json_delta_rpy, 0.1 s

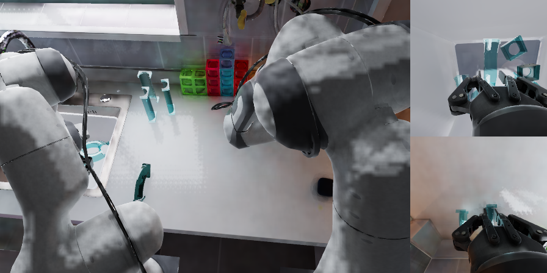R 498 -77 223, 23 0 -97, -1 100 0, 23. L 385 569 37, -8 0 -100, 8 100 -1, 54. Camera -106 -12 1117, 53 11 -84, 10 -99 -6

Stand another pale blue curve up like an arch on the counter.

{"right": {"grip": 0.44}, "left": {"position": {"x": 0.3, "y": -0.3, "z": -0.3}, "grip": 0.17}}
